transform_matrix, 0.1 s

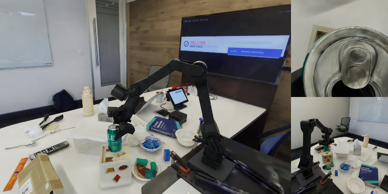R 353 240 239, 16 48 -86, 94 -34 -2, 60. Camera -179 566 636, 68 -65 -33, -68 -73 4
matrix: 0.304 0.940 0.158 0.353 0.810 -0.342 0.477 0.240 0.502 -0.017 -0.865 0.239; gripper: 0.060

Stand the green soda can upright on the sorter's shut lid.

matrix: 0.306 0.939 0.157 0.353 0.810 -0.343 0.476 0.240 0.501 -0.018 -0.865 0.234; gripper: 0.055
